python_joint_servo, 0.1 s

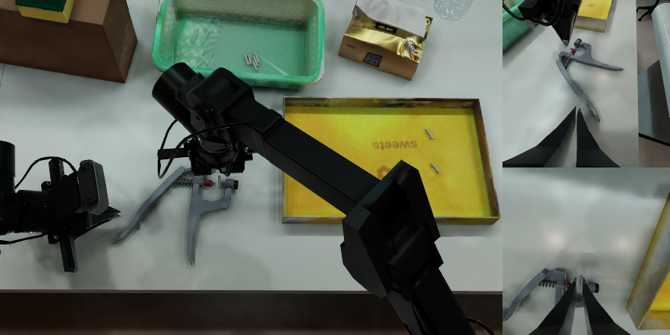R joints 45 140 121 -69 4 41, 350 39 30, 10 1 -100, 7 -100 0, 7. L joints 5 89 39 -27 49 77, 271 196 35, 19 -74 -64, -97 -24 -1, 0. Camera 3 3 850, 39 -2 -92, 0 -100 2
right.servo_j([0.786, 2.435, 2.116, -1.202, 0.077, 0.721])
right.gripper.move(0.007)
left.servo_j([0.094, 1.558, 0.676, -0.464, 0.860, 1.342])
left.gripper.move(0.000)

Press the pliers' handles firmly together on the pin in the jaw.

right.servo_j([0.797, 2.347, 2.037, -1.169, 0.075, 0.662])
right.gripper.move(0.012)
